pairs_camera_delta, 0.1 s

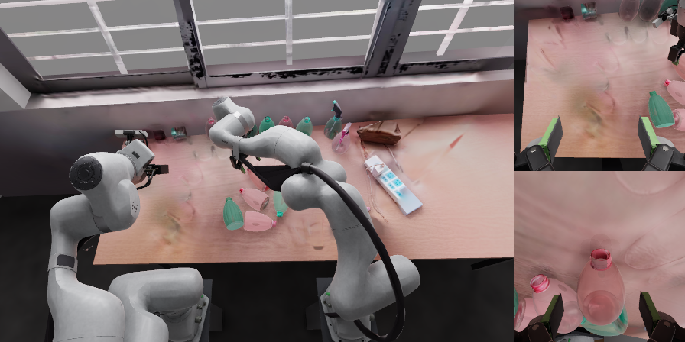R -25 -21 1317, 34 71 61, 72 -62 33, 88. L -341 -4 926, 1 -3 100, 100 -3 -1, 87. Camera 1219, -2 -49 -87

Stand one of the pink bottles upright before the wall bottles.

R: position x=+5 y=+7 z=+4 rotation rx=-0.1 ry=+0.2 rz=-0.2
